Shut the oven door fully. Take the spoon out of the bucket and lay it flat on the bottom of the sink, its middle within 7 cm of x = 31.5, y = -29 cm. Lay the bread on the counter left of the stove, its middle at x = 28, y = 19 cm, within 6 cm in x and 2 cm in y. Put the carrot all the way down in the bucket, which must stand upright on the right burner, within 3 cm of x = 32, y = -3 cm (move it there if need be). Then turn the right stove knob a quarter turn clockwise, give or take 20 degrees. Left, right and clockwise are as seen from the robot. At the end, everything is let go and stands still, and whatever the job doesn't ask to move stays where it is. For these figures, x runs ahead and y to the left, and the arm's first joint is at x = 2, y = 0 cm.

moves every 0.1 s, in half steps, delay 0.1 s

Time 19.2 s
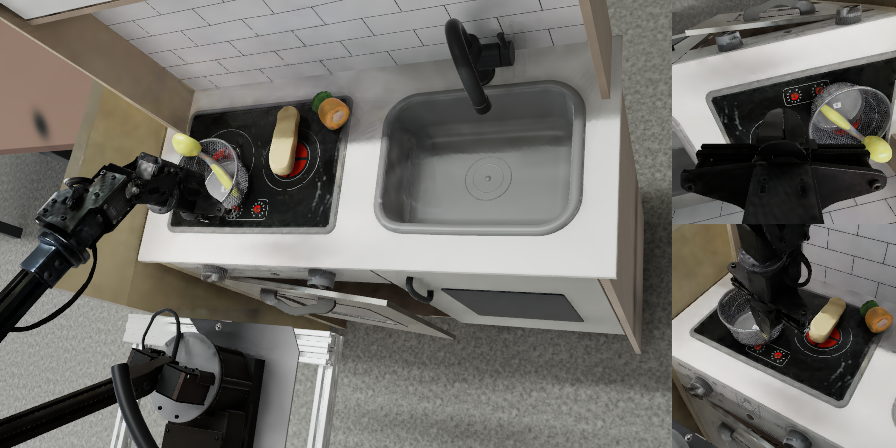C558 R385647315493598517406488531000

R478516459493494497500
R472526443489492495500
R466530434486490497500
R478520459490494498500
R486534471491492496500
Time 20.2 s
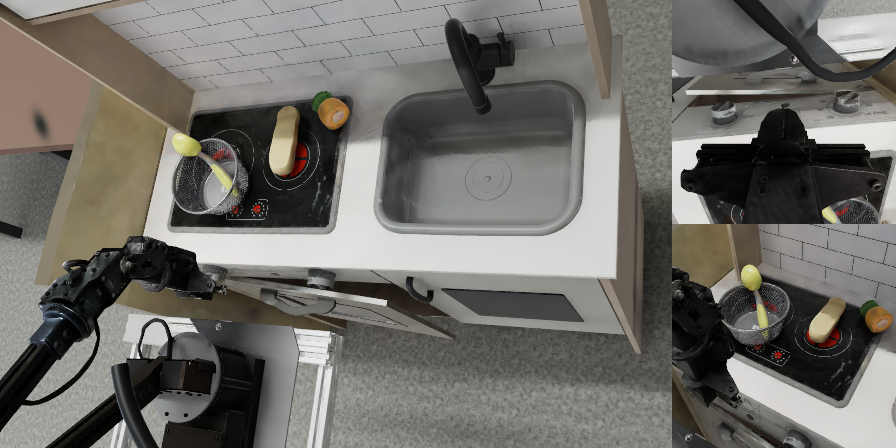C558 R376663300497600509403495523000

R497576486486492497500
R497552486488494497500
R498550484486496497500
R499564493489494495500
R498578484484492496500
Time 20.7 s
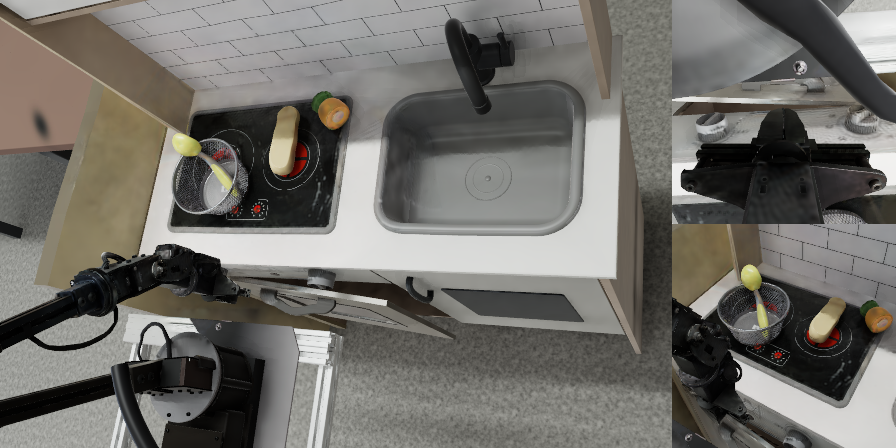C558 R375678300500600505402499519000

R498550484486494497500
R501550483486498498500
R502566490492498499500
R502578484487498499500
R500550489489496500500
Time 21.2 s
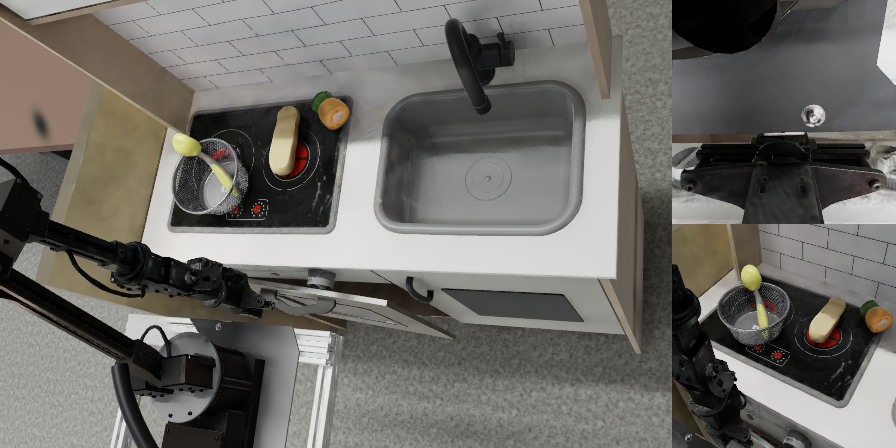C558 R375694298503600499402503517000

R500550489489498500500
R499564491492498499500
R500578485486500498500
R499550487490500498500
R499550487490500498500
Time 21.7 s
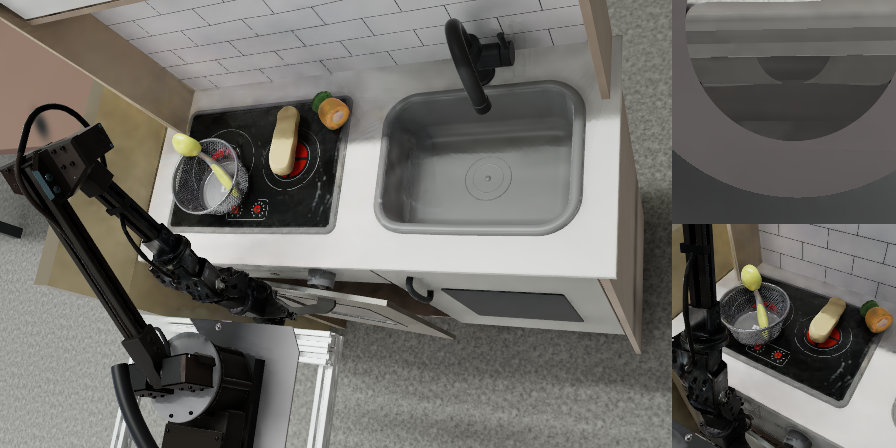C558 R375707296504600491401505516000

R499556487489498500500
R501558483487498499500
R500538489492500499500
R499524502500500500500
R503520510506498500500
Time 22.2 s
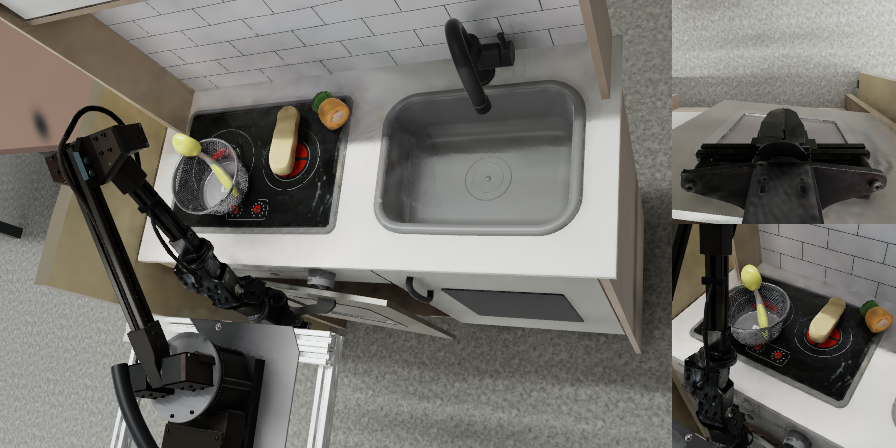C558 R375717295504599487402506516000

R505514515510498502500
R504508517511500500500
R504504512506498500500
R504504510506498500500
R505504515510498502500
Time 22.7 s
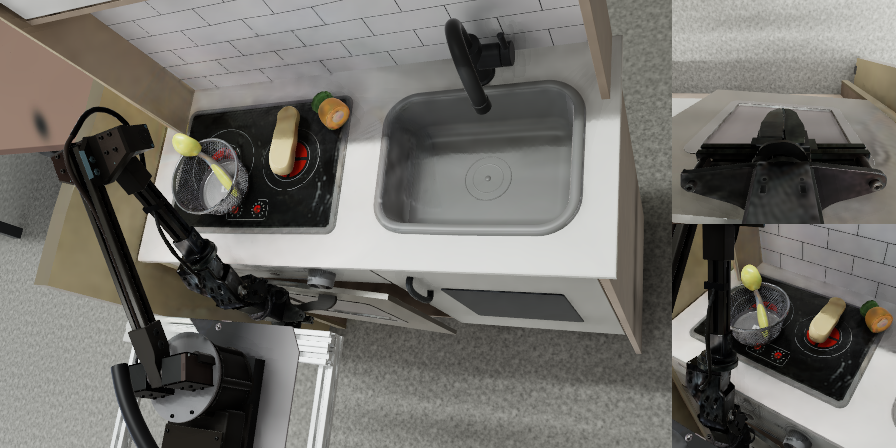C558 R374718298503600495401504515000

R504504517510498502500
R505504509
R505502509506500500500
R505504513508500501500
R504504510506498500500
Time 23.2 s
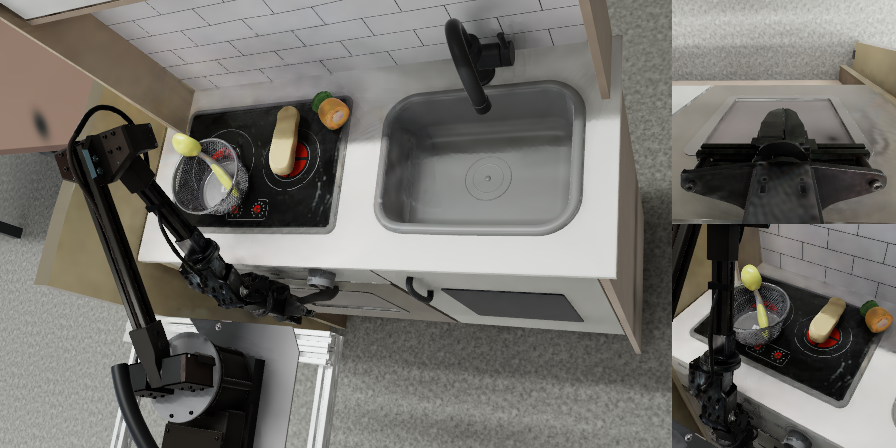C558 R375718301503600502401502516000

R504504506
R505504504
R505502504
R505504504
R503504503
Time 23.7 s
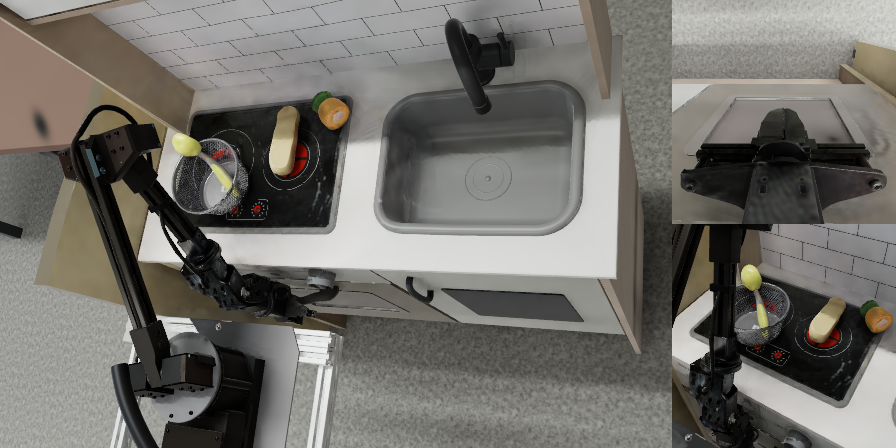C558 R375719301503600502401502515000

R503502503
R501502503
hold
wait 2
R497478490494500500500
R497458477487500499500
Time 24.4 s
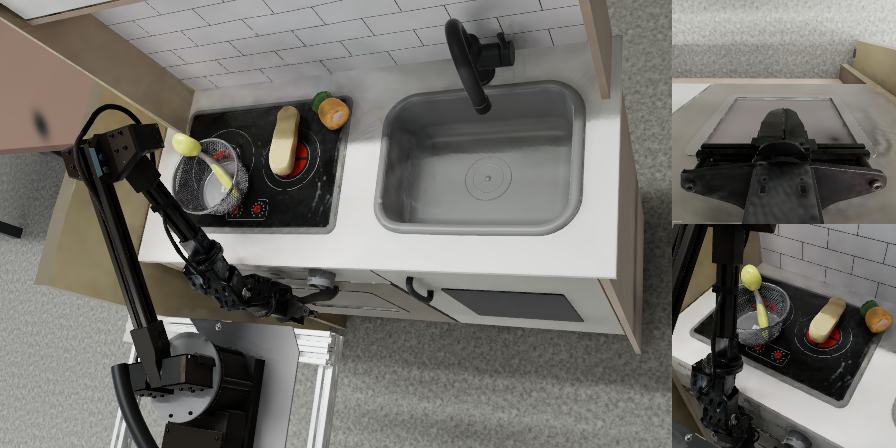C558 R375718301503600502401502515000

R497418477489500500500
R495388481492500499500
R498374484
R498376488
R499378493502498501500
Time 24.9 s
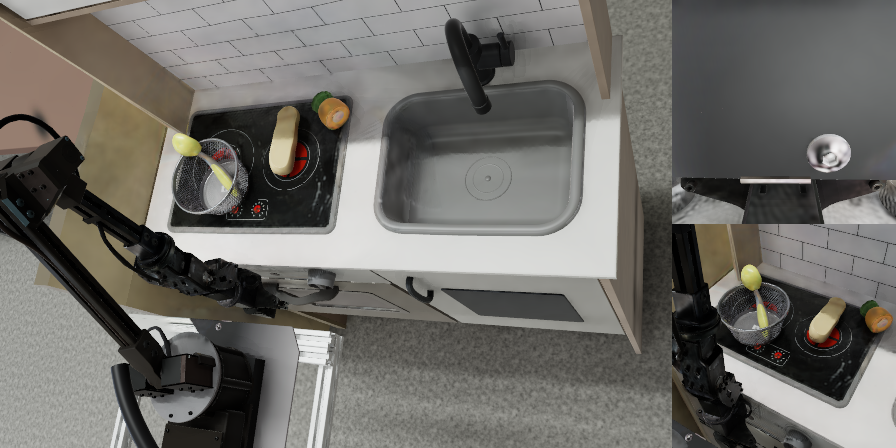C558 R375696299503600498401503515000

R500376494
R500380500504498500500
R497382512508494501500
R494400541513480501527
R491416559515468500527
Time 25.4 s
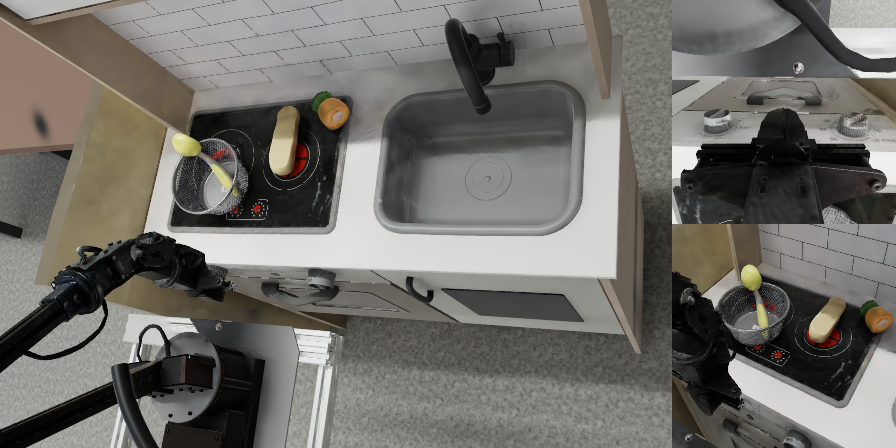C558 R374663303501600503400501509008

R489446563512464498519
R488472562509464499500
R490490535504476500500
R491502533503476499500
R487502553507464499500
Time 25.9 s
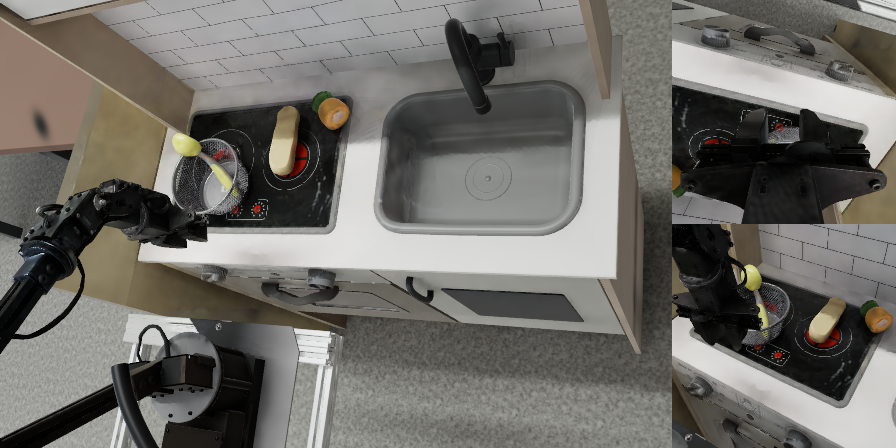C558 R373654317501599514401503484027

R484506565509462499500
R484508560509464499500
R488508534503478499500
R489510526500482500500
R489510528502478501500
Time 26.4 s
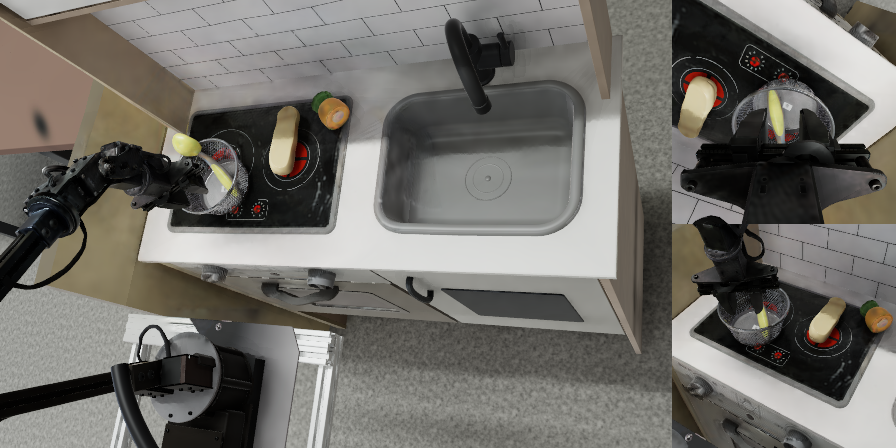C558 R371654331498597524409508459027

R489510528502482501500
R491510522500486500500
R491508511500488500500
R492512508500492500500
R492512508499492502500
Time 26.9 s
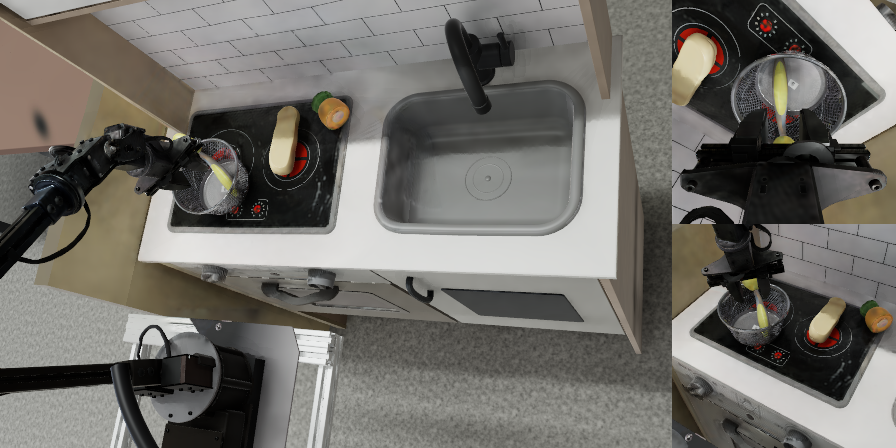C558 R370655338496596528415511449027

R491514505497492501500
R493512506498494499500
R493514506498492499500
R494512504497492501500
R494510500496496500500
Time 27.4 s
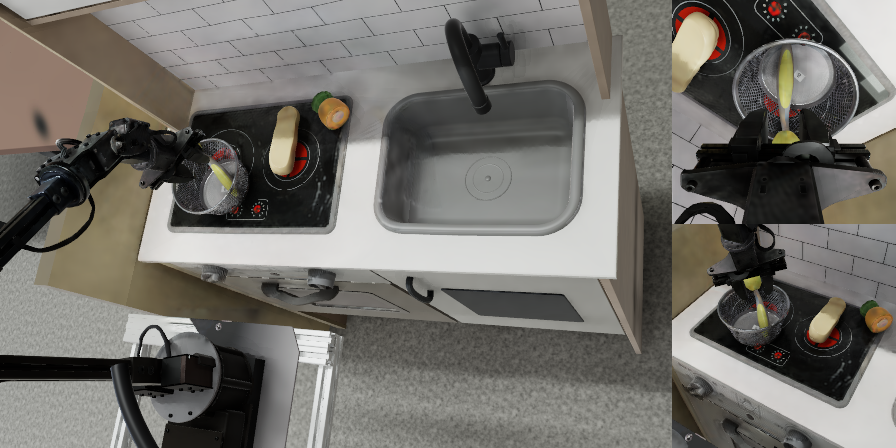C558 R369656341494596529418512444027

R492508494
R494506493
R494506493
R496504494
R495506491
R499506493
R498504495
R498504495
R499502497
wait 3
R497520503
R494540508
R494550510
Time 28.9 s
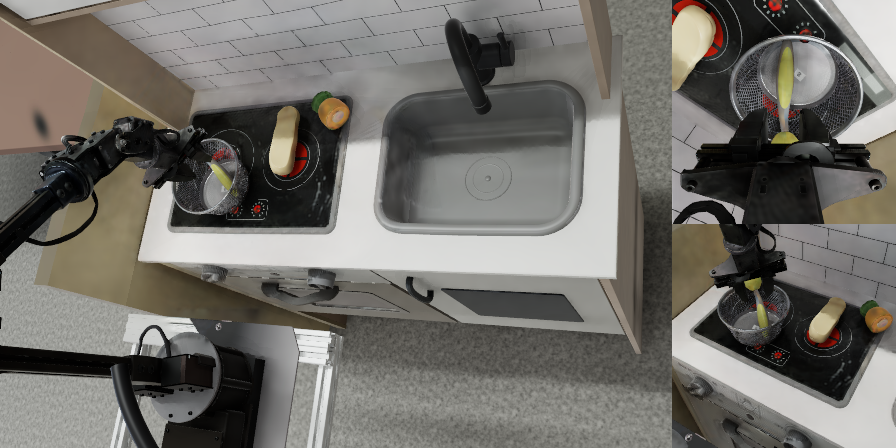C558 R369660343494595529419512443027

R494550508
R497544507
R498538506
R499520502499500502473
R500506500500498500473
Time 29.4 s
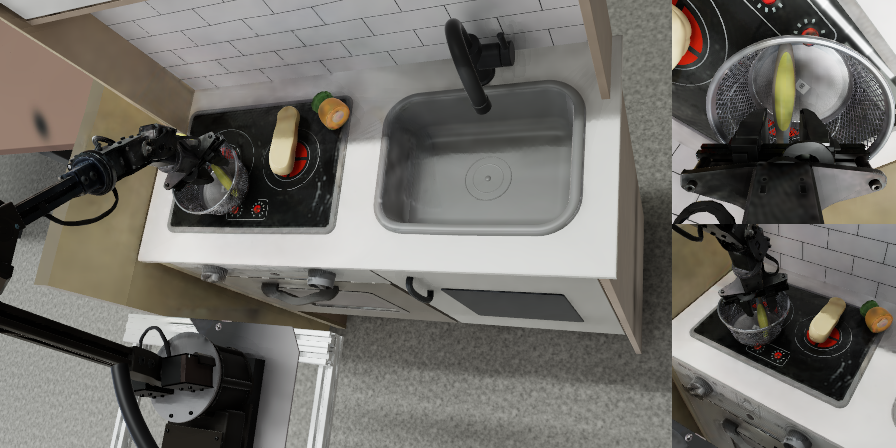C558 R368670345494596528418511444016

R500500500500498500485
R500500500502500501485
R500500500500498500485
R500484500
R501470498
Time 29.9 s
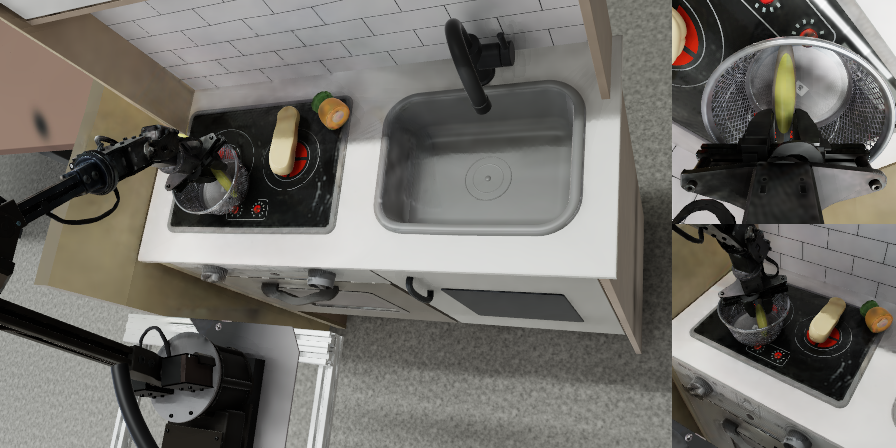C558 R368670345493596528418511444016

R502440501
R501410503
R503420508506502500490
R503442508506502500490
R503470503
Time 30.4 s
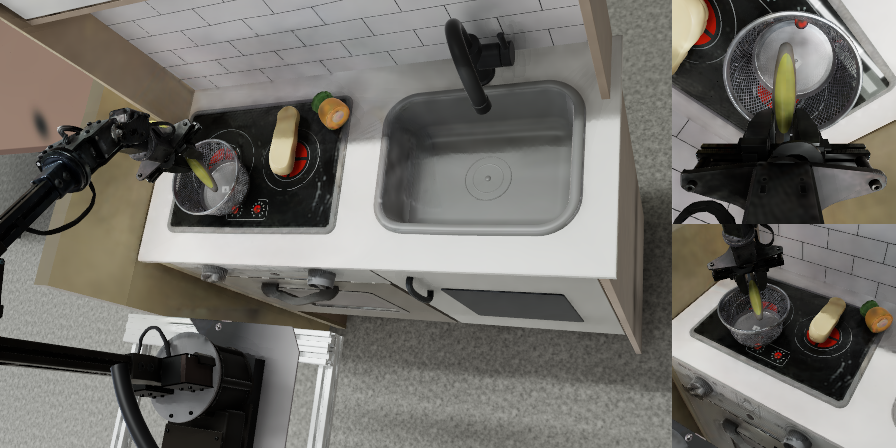C558 R367656344491596526419508442016

R503484503
R506492502
R505494504
R504494502
R504494502
R501494503
R501496503
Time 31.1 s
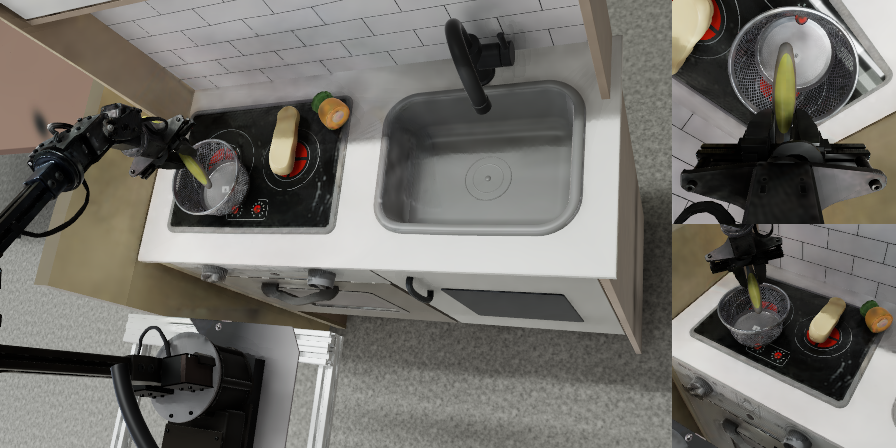C558 R367654344492596527418509443016

hold
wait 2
R524502495497498497490
R549500492493496495490
R568500491492496494490
R575500492492496494490
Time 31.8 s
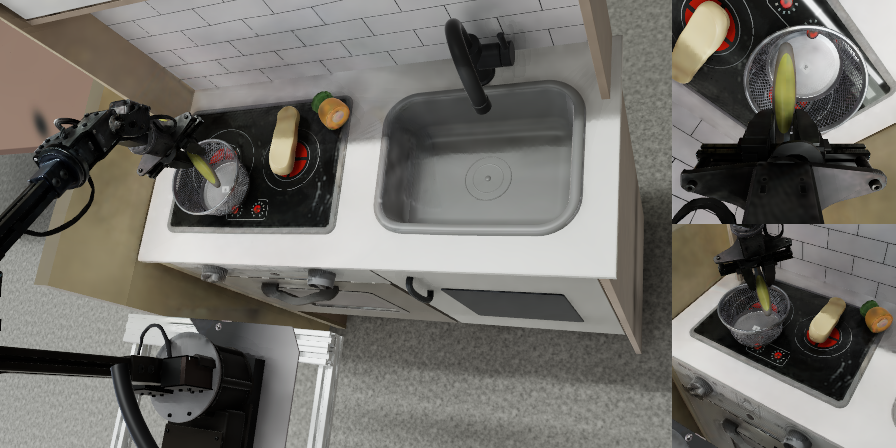C558 R374654343494597523420509440016

R575500492490496494490
R552500495493498497490
R554500496495498496490
R565504490490494494490
R578504489490496494490
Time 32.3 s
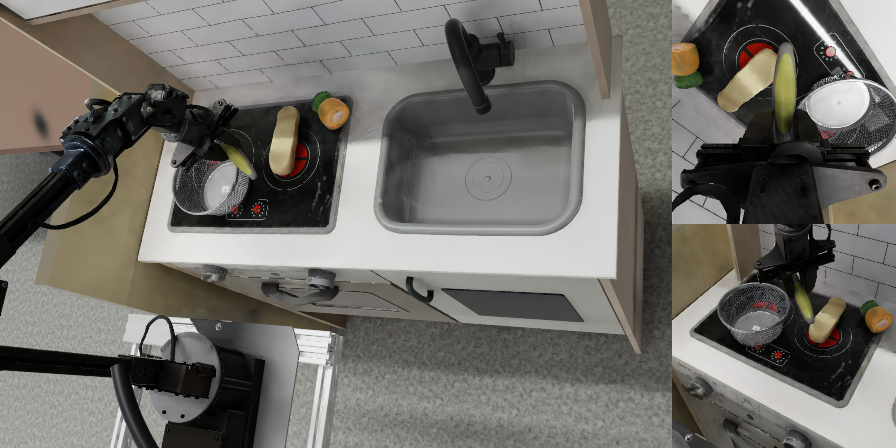C558 R389652342498598517423510437016

R557504493493498497490
R555504492491496496490
R565504490489492495490
R578504489490496494490
R555504492493498497490
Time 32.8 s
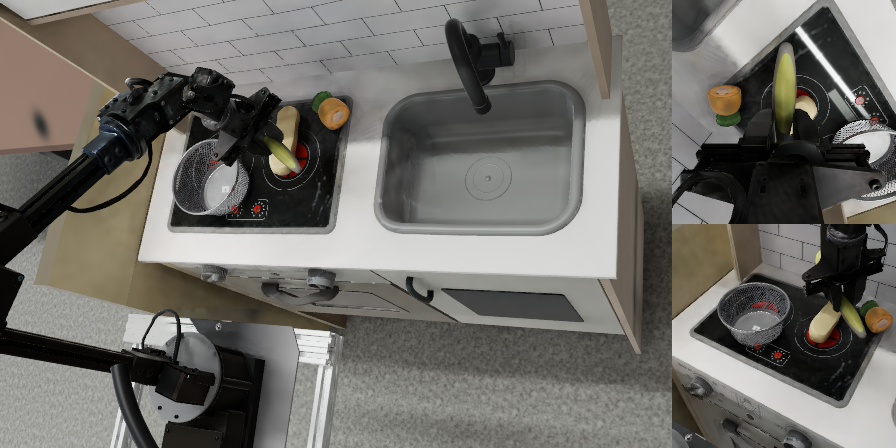C558 R406652340503599510427509433016

R553504492493496497490
R565504490489492495490
R579506487487494495490
R553504492493498497490
R551506491493496497490
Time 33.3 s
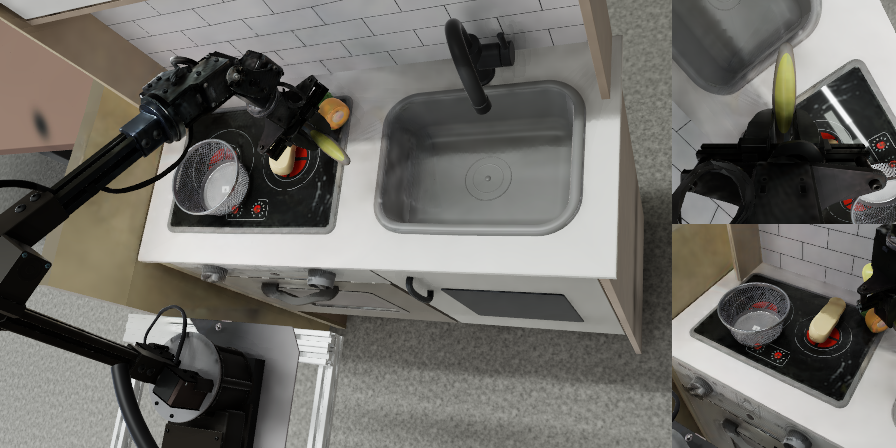C558 R420652338507600503429507430016

R565506490489492495490
R577506486489496495490
R554506490493496497490
R551516491493496497490
R560528490491494496490
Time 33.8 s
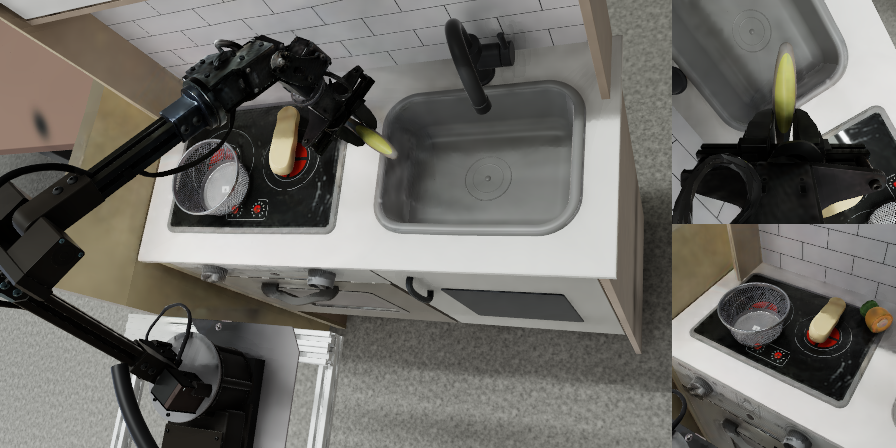C558 R434653337512599497434506425016

R570534488491494496490
R548528487493496497490
R538538492494498498490
R537556494494496498490
R544570492494494498490
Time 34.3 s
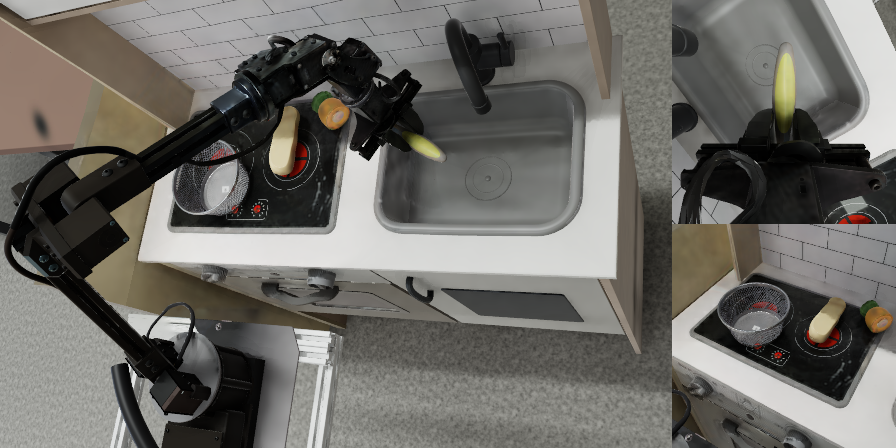C558 R446661335515598489435502424016

R531548493
R519550495
R518566499
R517574496498496499490
R512558492
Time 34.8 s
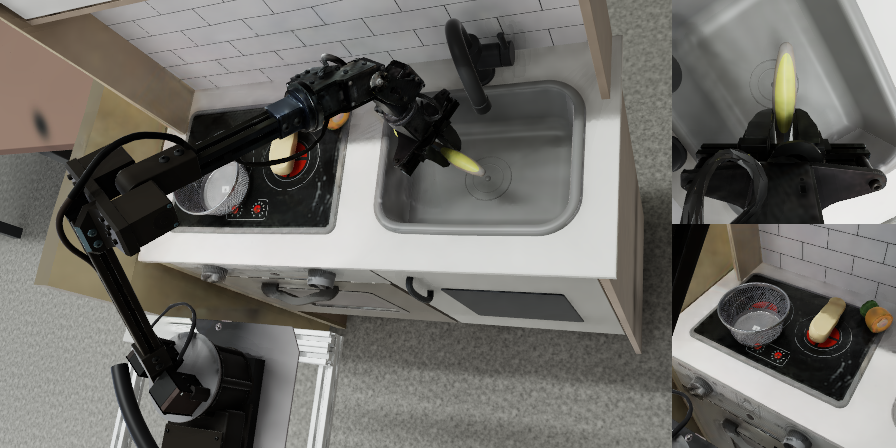C558 R451676334516598487437500422016

R508546497
R509540499
R505540498
R505534498
R505528498
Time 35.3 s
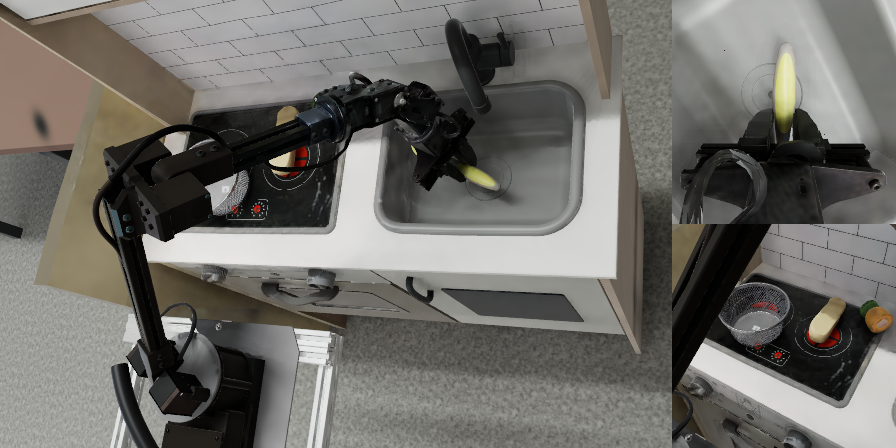C558 R452685333516598487438500421016

R503518497
R505516498
R504516500
R505518498
R505520498
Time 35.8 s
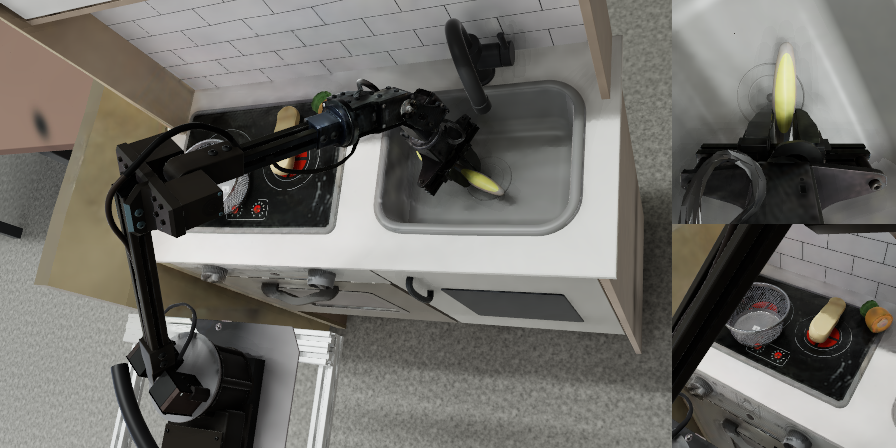C558 R452688333516598487438500421016

R505518498
R504512500501502498521
R504506500501502498521
R504506500503500499516
R503506499
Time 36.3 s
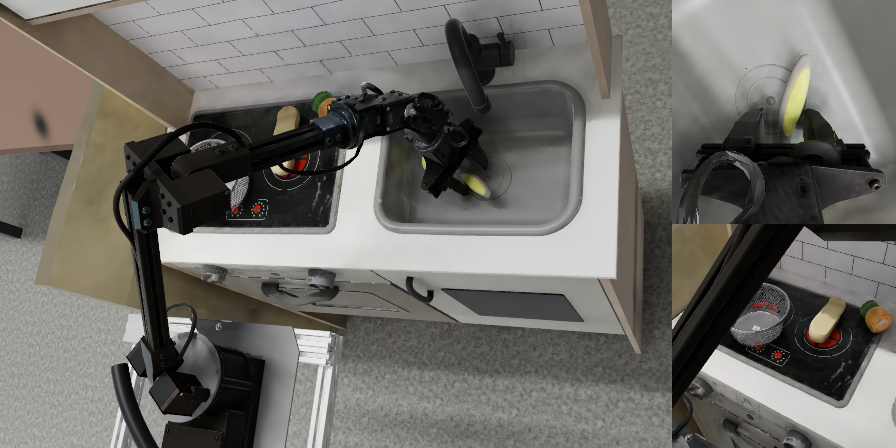C558 R453690333517598487438500422036

R503506499
R501506498
R501504498
R502504496
hold
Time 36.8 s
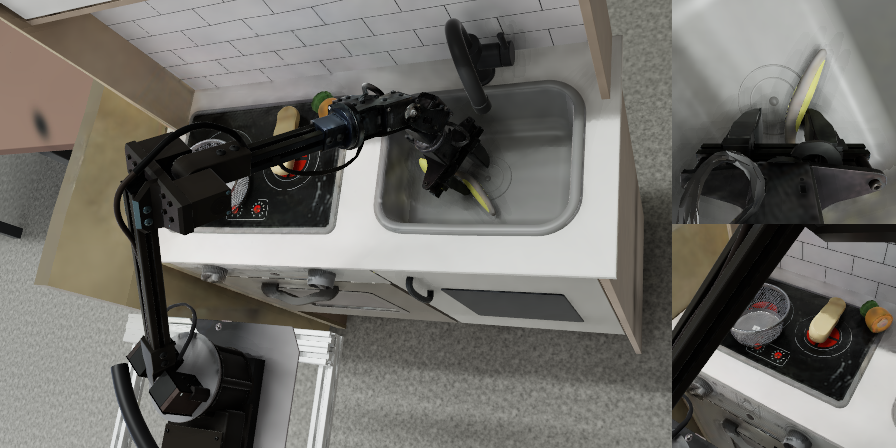C558 R453690334518598488438501422036

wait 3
R500478500
R499454502
R493420501499504502500
R486390503499506502500
R463390511503518503518
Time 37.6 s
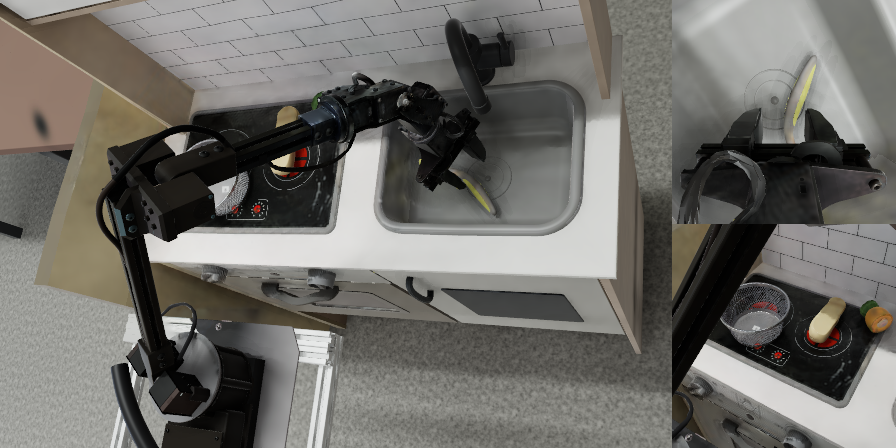C558 R453678333517598486435501424036

R440404519506526507518
R429436521506530507510
R423462525504530506500
R442480515501520507500
R442488515503520508500
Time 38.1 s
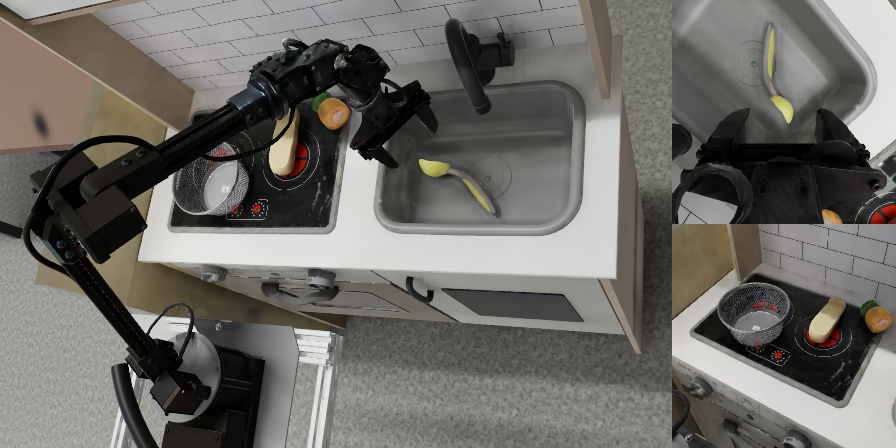C558 R440664337510599488419501442054

R429492516505532509500
R443494513501518507500
R442494515501516507500
R430496517503530508500
R445496512501518507500
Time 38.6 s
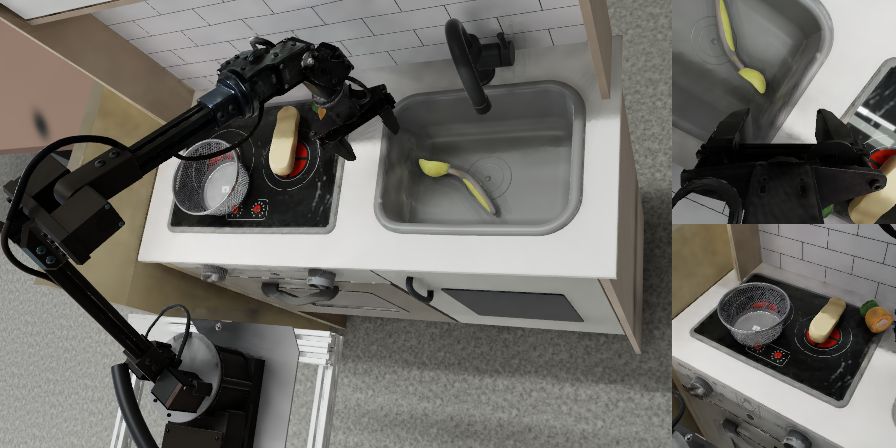C558 R427663340501600491406498466054

R443496513501516507500
R431496515503530508500
R445496512504518506500
R442496515504516506500
R436498515503528508500
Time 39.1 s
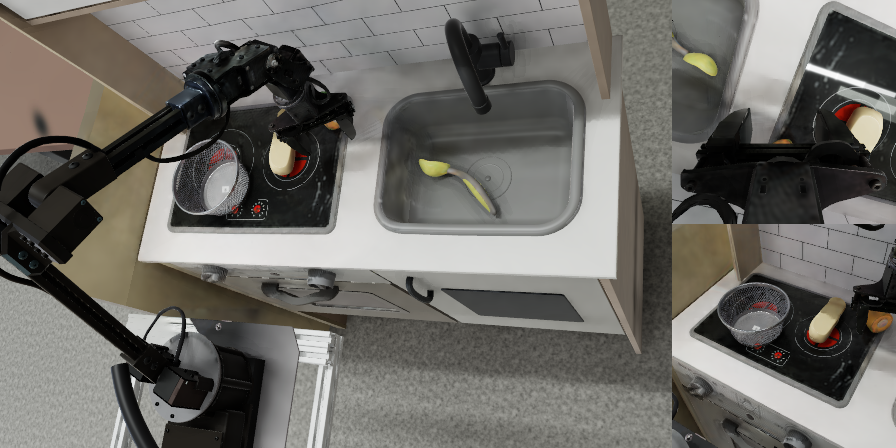C558 R414663343494600494401493486054

R446496515504518506500
R453496513503514503500
R455496510503518503500
R457498510503514503500
R462498508503510503500
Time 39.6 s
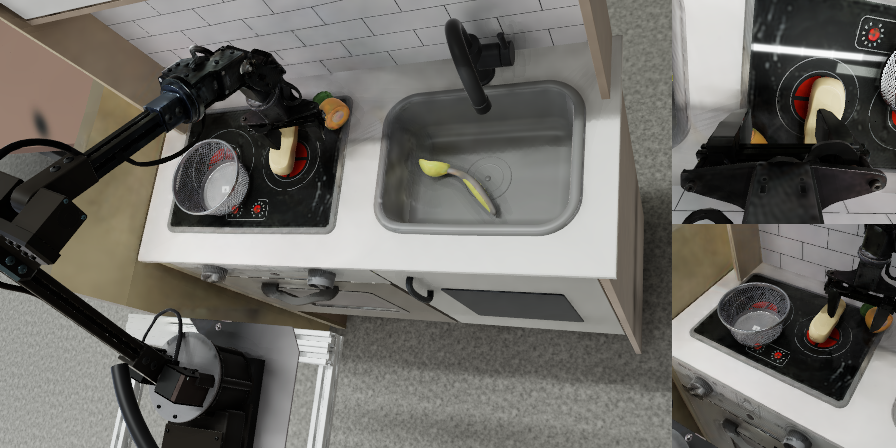C558 R404663346489599498401489503054

R469496507503508503500
R480496502
R483498504502504501500
R481496505501506503500
R474498505501506503500
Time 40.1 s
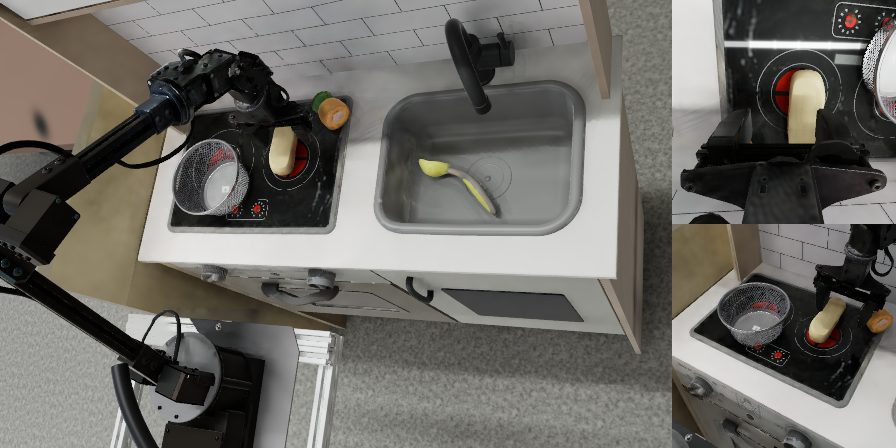C558 R400663347488599500401488509054

R474498505501506503500
R474496505503506503500
R481496503
R488496502
R491496501
